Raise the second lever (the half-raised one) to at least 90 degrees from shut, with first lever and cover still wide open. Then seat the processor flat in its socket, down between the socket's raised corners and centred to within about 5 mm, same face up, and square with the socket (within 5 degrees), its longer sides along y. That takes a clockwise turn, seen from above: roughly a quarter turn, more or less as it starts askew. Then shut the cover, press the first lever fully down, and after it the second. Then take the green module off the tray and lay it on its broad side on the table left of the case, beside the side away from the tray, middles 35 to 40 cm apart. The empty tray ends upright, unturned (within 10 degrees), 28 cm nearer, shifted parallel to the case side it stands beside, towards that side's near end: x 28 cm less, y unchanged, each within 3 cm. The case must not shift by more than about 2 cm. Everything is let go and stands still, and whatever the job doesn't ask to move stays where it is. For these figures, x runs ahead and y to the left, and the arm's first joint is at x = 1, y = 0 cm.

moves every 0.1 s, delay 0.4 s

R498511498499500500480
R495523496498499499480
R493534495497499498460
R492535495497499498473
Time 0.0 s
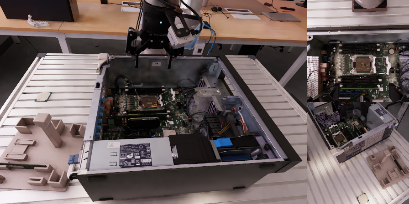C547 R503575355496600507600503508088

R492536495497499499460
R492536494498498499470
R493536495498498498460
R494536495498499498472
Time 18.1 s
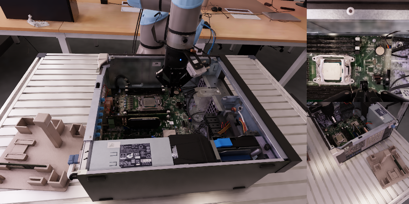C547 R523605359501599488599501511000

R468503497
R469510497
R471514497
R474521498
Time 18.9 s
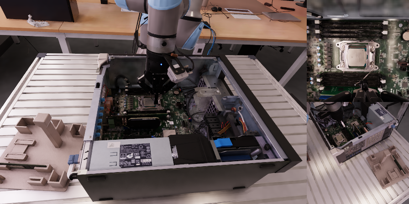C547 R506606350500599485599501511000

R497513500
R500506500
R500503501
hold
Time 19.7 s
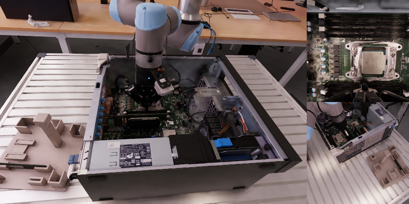C547 R500617350501599485599501511000

hold
R500501500
R500501500
hold
R500501500
R500501500
hold
R500502500
R500500500
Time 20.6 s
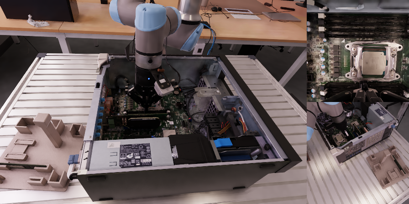C547 R500617350501599486599501511000

hold
R500500501
hold
hold
hold
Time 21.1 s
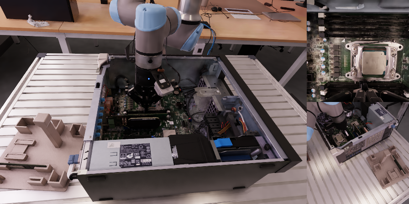C547 R500617350500599485599501511000

hold
R498486499501503500500
R497472498503505500500
R494448495504509500500
R493437495506511500500
R489427493506514500500
R488427492507514500500
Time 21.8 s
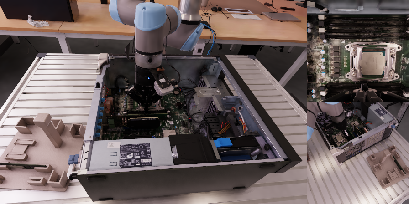C547 R500615350501599487600501509000

R474437483506520499514
R462447475505527499500
R447471466503533500508
R443486462501535500500
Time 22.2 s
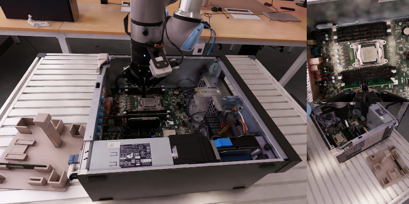C547 R497592348500600494600500495000

R438500459500535500500
R438500458500534500504
R438502458500533500509
R438502459500534500509
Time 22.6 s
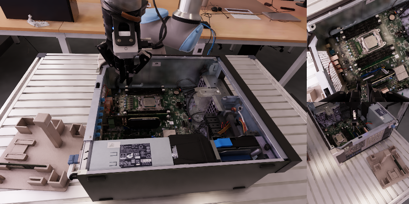C547 R483576339499600500592500461012

R438502459500534500510
R439502459500534500506
R439503459500534500510
R439503459500534500505
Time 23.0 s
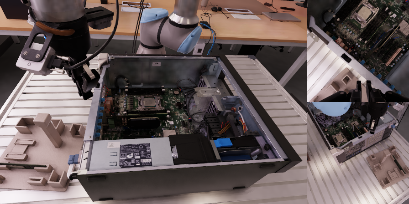C547 R460576324500600500567500426015

R443515462500533500509
R449527466500531500500
R467547478500519500500
R481555487500508500500
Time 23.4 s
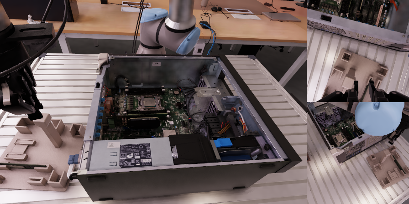C547 R438577309500600500530500405025

R495561497
R498558499
R501546500
R501534500
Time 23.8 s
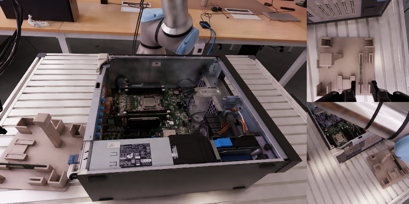C547 R422588298499600500498500400032

R501517500
R501508500
hold
hold
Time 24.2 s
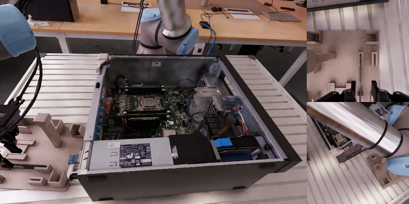C547 R421607297500600500498500400032

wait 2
R497507501
R494514503500499500500
R493520503500499500492
R495520503500499500492
R497517501500499500486
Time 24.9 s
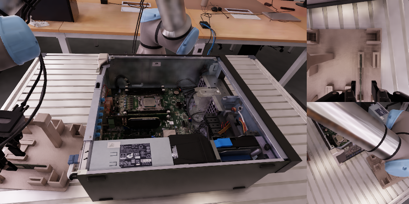C547 R421610297500600500498500400032

R498515501500499500493
R499508500500500500476
R500503500500500500482
R500499500500500500483
